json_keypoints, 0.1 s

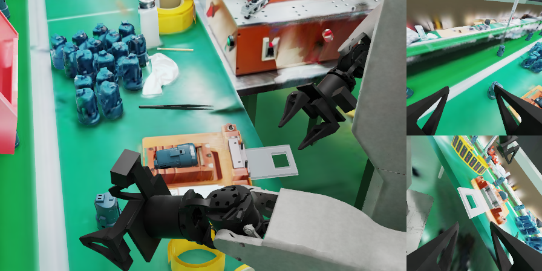R 240 -148 29, 42 83 -38, 76 -9 65, 59. L 447 238 143, 93 -1 -37, -1 -100 0, 89. Camera 149 657 755, 24 -69 -68, -94 -33 0
{"right": {"points": [190.0, -247.3, 74.4, 210.0, -144.5, 3.7, 270.2, -151.5, 55.0]}, "left": {"points": [335.4, 239.3, 186.4, 446.7, 183.8, 142.5, 447.6, 293.1, 142.6]}}

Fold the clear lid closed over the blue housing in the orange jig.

{"right": {"points": [191.8, -245.6, 67.2, 212.3, -143.4, -4.5, 272.0, -149.4, 48.8]}, "left": {"points": [334.9, 238.0, 184.4, 446.1, 182.5, 140.5, 447.0, 291.8, 140.6]}}
